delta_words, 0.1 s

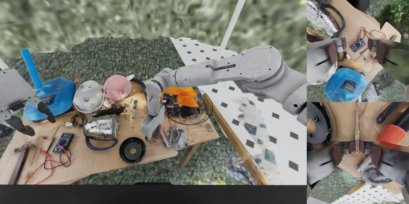R 1 814 376, 0 100 0, 60 0 80, 18. L -546 576 330, 16 98 -14, -69 1 -72, 83. Base. Head 0 50. Camera 1522, 0 76 64, 100 0 0

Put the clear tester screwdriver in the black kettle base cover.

R right 0 tipaway 0 close 1 L right 0 tipaway 0 close 1 B500500500 E501500
